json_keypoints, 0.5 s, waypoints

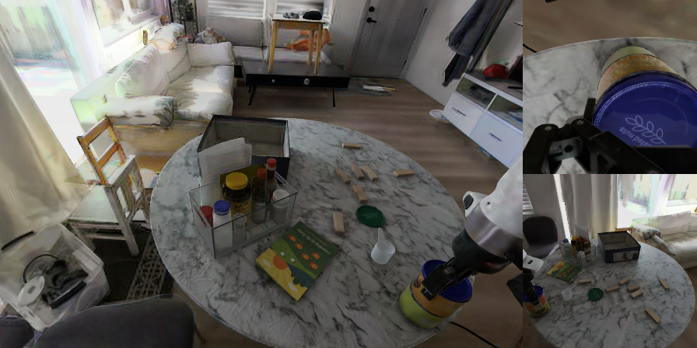R 341 -25 98, 1 0 -100, 25 97 0, 85. Camera 380 451 578, 59 -51 -62, -61 -79 7
{"arm": {"points": [340.5, -24.7, 217.7, 328.4, -76.1, 97.8, 354.6, 25.5, 97.5]}}

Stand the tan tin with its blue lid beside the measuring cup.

{"arm": {"points": [340.8, -26.7, 240.8, 333.7, -58.7, 120.9, 349.9, 4.2, 120.7]}}
